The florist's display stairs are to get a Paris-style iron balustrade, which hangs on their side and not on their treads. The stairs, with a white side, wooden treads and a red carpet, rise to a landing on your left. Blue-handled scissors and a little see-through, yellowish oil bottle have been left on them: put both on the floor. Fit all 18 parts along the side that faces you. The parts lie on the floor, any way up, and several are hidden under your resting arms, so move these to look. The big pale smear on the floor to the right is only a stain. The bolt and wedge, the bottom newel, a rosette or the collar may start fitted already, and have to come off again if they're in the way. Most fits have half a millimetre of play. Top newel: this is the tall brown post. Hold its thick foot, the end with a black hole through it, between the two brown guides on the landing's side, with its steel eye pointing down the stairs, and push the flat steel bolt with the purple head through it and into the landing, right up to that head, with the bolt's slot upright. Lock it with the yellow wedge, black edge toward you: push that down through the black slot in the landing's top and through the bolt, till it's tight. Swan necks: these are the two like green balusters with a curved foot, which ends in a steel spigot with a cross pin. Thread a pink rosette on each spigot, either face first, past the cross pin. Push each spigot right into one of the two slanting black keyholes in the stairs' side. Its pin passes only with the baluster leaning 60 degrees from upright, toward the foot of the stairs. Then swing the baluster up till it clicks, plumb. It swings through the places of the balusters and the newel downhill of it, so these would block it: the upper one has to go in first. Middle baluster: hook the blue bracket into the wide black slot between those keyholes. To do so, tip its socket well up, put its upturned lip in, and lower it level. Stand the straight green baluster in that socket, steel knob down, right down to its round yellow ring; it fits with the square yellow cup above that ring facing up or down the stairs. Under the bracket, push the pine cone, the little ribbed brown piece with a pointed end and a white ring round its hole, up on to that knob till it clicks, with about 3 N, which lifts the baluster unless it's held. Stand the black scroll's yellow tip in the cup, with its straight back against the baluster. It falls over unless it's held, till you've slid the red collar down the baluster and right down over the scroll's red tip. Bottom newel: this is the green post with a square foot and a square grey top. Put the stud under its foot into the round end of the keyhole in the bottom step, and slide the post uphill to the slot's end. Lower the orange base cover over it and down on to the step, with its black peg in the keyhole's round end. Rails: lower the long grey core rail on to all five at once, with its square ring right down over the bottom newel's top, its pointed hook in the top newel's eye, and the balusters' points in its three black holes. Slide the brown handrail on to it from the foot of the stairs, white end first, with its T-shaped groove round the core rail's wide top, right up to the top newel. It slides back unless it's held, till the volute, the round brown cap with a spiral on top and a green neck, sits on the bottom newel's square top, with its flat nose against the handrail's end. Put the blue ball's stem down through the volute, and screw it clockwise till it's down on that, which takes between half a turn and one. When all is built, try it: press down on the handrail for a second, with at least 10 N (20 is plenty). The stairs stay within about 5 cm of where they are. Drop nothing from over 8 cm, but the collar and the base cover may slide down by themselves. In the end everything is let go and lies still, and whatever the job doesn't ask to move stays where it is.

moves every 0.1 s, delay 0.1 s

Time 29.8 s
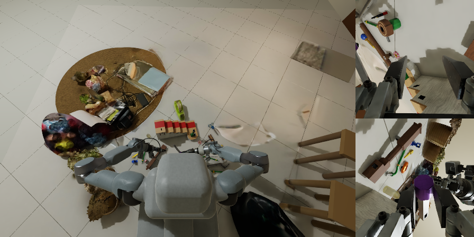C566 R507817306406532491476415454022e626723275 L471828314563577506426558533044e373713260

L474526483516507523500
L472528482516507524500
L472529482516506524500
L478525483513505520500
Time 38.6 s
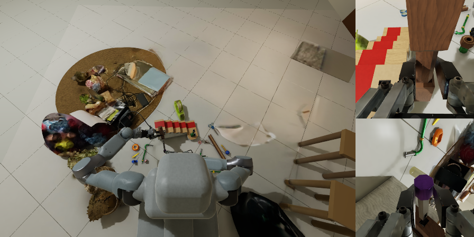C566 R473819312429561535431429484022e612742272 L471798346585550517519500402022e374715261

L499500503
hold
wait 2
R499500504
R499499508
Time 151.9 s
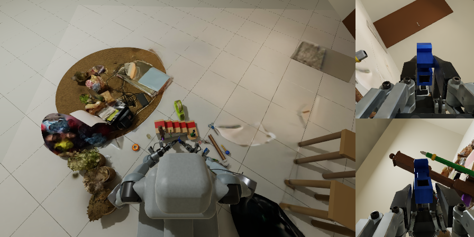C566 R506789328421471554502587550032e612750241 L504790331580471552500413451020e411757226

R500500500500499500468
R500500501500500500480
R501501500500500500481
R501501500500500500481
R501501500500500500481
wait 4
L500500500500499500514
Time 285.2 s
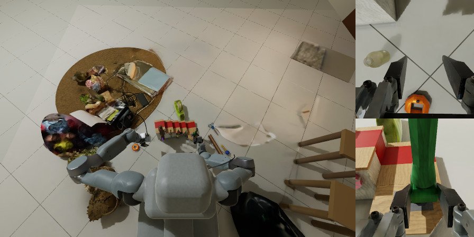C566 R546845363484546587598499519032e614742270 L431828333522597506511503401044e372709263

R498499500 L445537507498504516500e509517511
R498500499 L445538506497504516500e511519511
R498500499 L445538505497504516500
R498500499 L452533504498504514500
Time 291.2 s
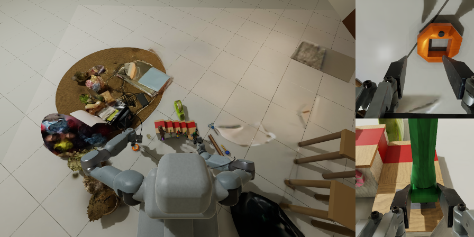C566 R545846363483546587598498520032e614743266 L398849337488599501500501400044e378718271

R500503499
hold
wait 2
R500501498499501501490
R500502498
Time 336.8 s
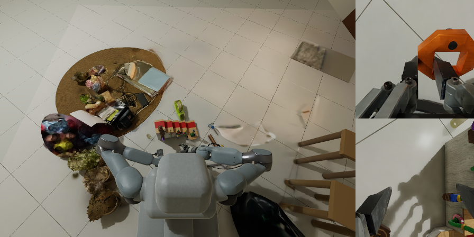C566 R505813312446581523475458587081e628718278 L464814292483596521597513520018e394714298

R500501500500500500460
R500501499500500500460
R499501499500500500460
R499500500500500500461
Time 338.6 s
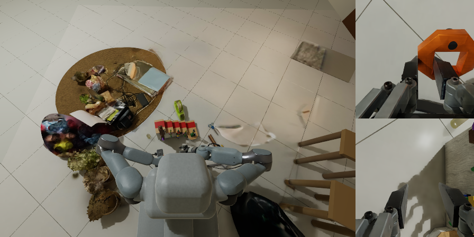C566 R505814312446581523475458587053e628718278 L464814292483596521597513520018e394714298

R500500500500500500528
R500500500500500500513
hold
hold
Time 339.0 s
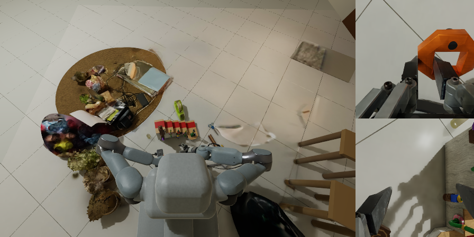C566 R505814312446581523475458587081e629717278 L464814292483596521597513520018e394714298

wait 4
R503495498
R506490497
R506486496
R506485496
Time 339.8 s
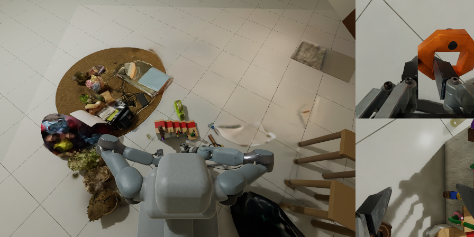C566 R508811312446581523475458587081e630715276 L464814292483596521597513520018e394714298

R503490497
R499496498
R498499498
R498499499
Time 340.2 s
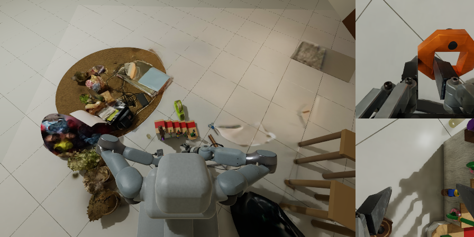C566 R509809311446581523475458587081e632713275 L464814292483596521597513520018e394714298

R498499499
R498499499
R498499499
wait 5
R507500498500500514500 L521501512500503496490
R514500497500500529500 L542503524501506492490
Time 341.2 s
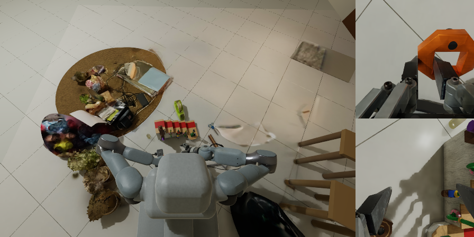C566 R505806310436574522478455586081e633712272 L466814292485597520598511519018e395715300

R530510499498502526500 L552502534502507490490
R526511499498502521500 L550503532501507491490e520499519
R517510500499501510500 L550503534502507491490e521498519
R512510500 L549503534502507491490
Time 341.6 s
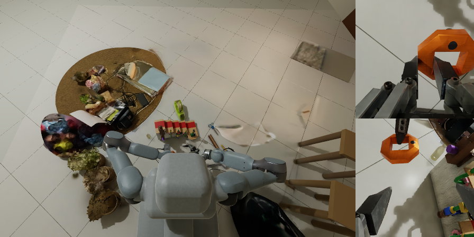C566 R513807309417551522493451587081e638708263 L488816304502598522600496508018e402716305

R504502501 L536502526501505493490
R503502500 L525501519501503495490
R503502500 L512501509
R503502500 L505500503
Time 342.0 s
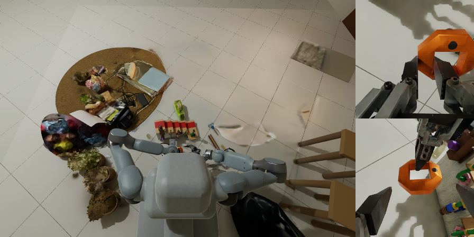C566 R513807309417551522493451587081e638708262 L499817312510597522599489502018e407716308

R502501500
hold
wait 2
R493506502
R485512504
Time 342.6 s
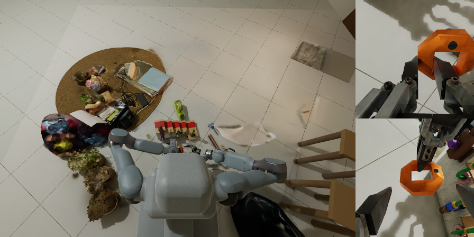C566 R513809310418552523493451587081e637709263 L500817312511597523599489502018e407716309

R479513504
R481512504
R486509503
R490507502
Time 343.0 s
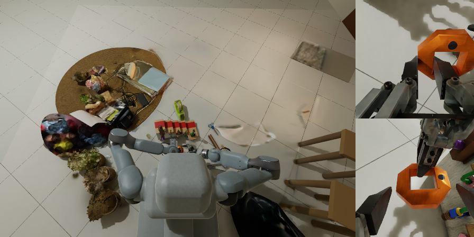C566 R506813312417551522493451587081e634715267 L500817312511597523599489502018e407716309

R495504501
R497501500
hold
hold
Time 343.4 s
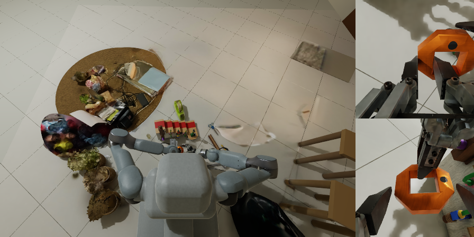C566 R505814312417552522493451587081e633716268 L500817312511597523599489502018e407716309

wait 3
R499500499500500500460
R500500499500500500460
R499499499500500500460
R499499499500500500460
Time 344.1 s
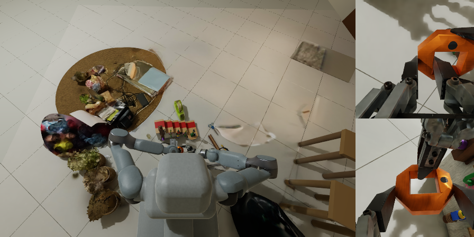C566 R505814312417552523493451587068e633717268 L500817312511597522599489502018e407716309

R500499500500500500460
R500499500500500501460
hold
hold
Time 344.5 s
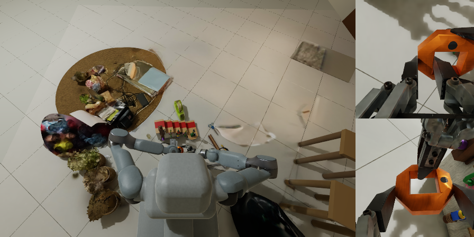C566 R505814312417552523493451587068e633717268 L500817312511597522599489502018e407716309

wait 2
L500500501500500500514
L500500501500500500513
L499500501500500500511
hold
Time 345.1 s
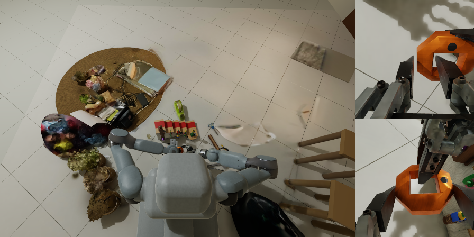C566 R505814312417551523494451587068e633717268 L500817312511597522599488502029e407716309

hold
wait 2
L499489497
L498478494
L500472494
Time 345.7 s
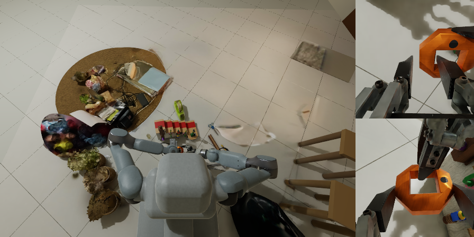C566 R505814312417551523494451587068e633717268 L499813311510597522599489502029e406715309

L499472494
L500483496
L501494499e501494503
Le502495503
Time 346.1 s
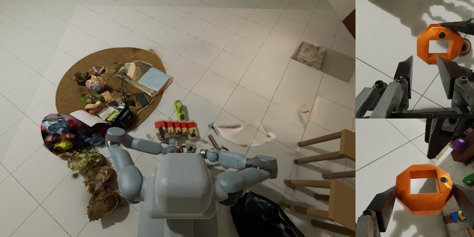C566 R505814312417551523494451587068e633717268 L499806309511597522599489502029e405712309

hold
hold
hold
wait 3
R512488518496514504490 L496484502504513493540
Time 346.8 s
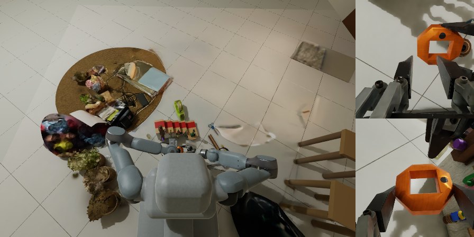C566 R505814312417551523494451587068e633716267 L499806310511597522599489502029e403709308

R524476536493528508490 L492467503508526485540
R529472541493533510490 L485460502509529483538
R525471538492533511490 L486460500509530483520
R525479537492532510490 L485464503511529485509
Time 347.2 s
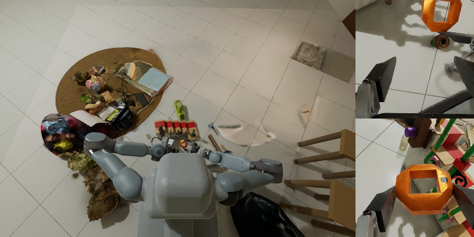C566 R515805327426545550535462586068e636713261 L497793311540588523588469464074e383697292

R526485539493532510490 L484467505513527486500e464478428
R526499538492532511490e493520491 L483479507519523490500e476489438
R524508538492532511490e488530494 L481489510525520493500
R526517539492533510490 L485503504528515497500
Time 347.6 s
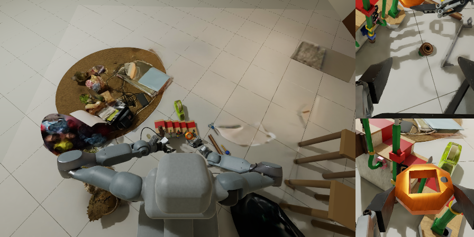C566 R528802345451544576577480561068e635717258 L493780315565572523558471424080e368687266

R528520541493533510490 L485514505531508500500
R521516533495526508490 L488522499531505501500
R516512525496519506490 L488526500532502502500
R508506514498509503490 L488529498532502502500
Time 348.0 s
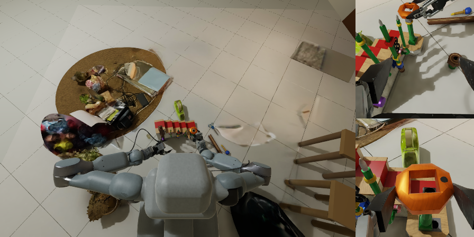C566 R539810361482548586598498522068e628730259 L488784320570551550547520414080e367691260

R502501505 L489530498532503502500e509535520
Re499503496 L486532500532502503500e513544520
L486532502533501503500
L486532502533502503500
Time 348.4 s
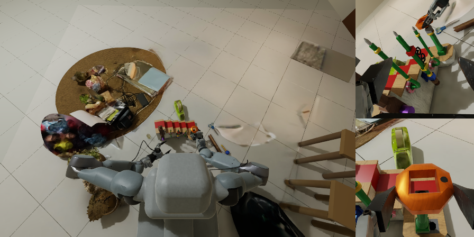C566 R540810362484548586598498520068e626732259 L485791321572520566544561434080e373706268

R498499501 L486531504534502504500
L486529506530501504500
L488526505525502504500e523542496
L491516503514501503500e511523491
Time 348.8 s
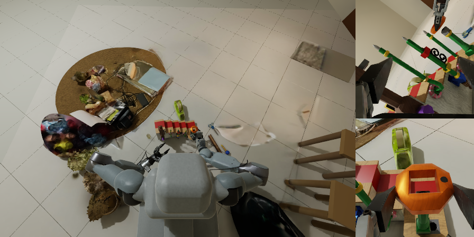C566 R540810362484548586598498520068e626733259 L482798321574494567541583461080e382723274

L492509504504498502500
L498501501
hold
hold
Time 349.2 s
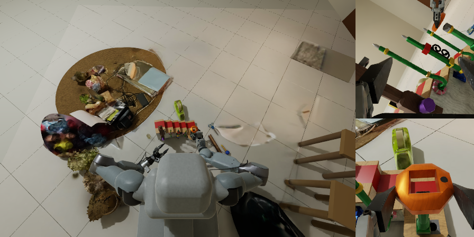C566 R540810362484548586598498520068e626733259 L480801322574490566540586468080e384728272

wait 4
R500505500
R500510500
R501512499
R501513498
R500513498
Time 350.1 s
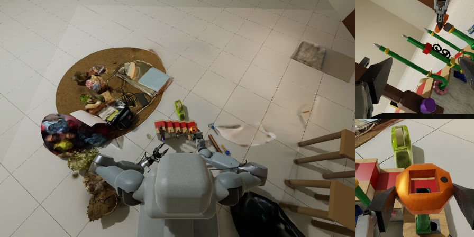C566 R540814362484548586598498520068e625734259 L480801322574490566540586468080e384728272

R500513498
R500513498
R501513498500501500490
R501509499
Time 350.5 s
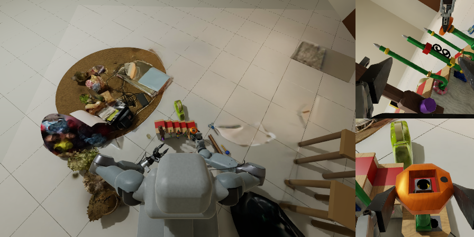C566 R540818362484547587598498519068e623736259 L480801322574490566539586468080e384728272

R500504499
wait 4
R500500499
R500500499
R500502500
R500504500
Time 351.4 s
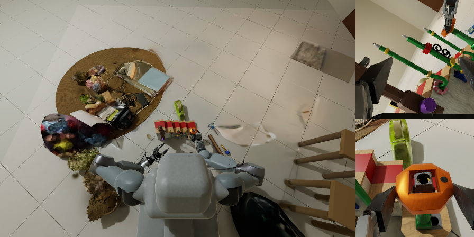C566 R540819362484548587598498519068e622737259 L480801322574490566539586468080e384728272

R500505499
R500505499
R500506499
R500506499
